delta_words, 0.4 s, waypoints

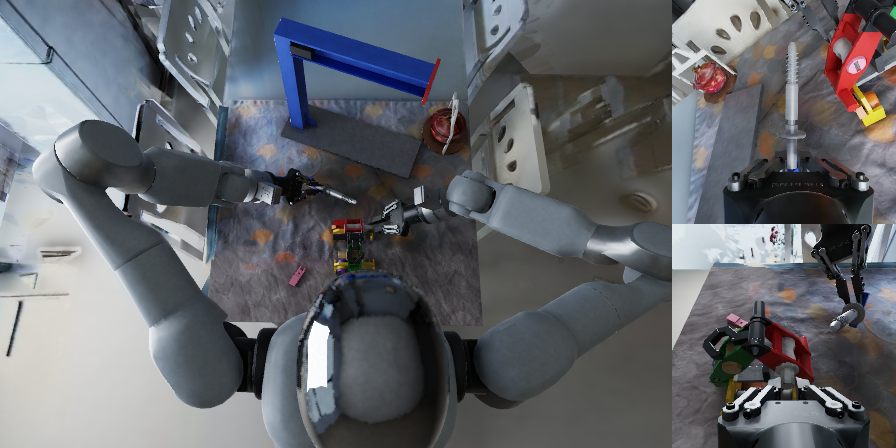R 80 1108 353, -69 72 -1, 0 1 100, 17. L -51 1111 466, 67 69 26, -23 53 -82, 13. Camera 1217, -1 95 31, 100 1 0

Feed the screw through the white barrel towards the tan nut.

R right 0 tipaway 1 tipleft 1 close 17 L right 22 up 1 away 12 tipaway 7 cw 16 tipleft 4 close 13
